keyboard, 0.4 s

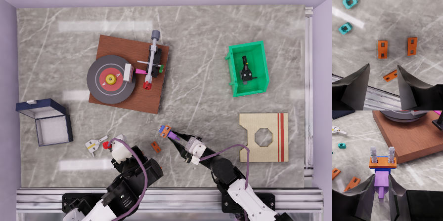R 18 758 -90, -86 12 50, 51 2 86, 20. L -102 779 -182, -10 94 33, 86 -9 51, 45. Camera 856, -1 100 0, 100 1 0

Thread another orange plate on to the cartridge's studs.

R> x20 L> a1 f14 k1 j2 x1
